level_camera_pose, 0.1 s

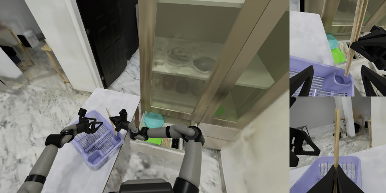R -215 728 463, -90 -1 43, 41 24 88, 3. L -290 719 432, 64 44 63, 77 -35 -54, 71. Camera 986, 0 74 67, 100 0 0
R446682366410499543541524588003 L427680358564544563577465446071

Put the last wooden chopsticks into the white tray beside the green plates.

R455682367410499544543524587000 L427680358564544563577465446072
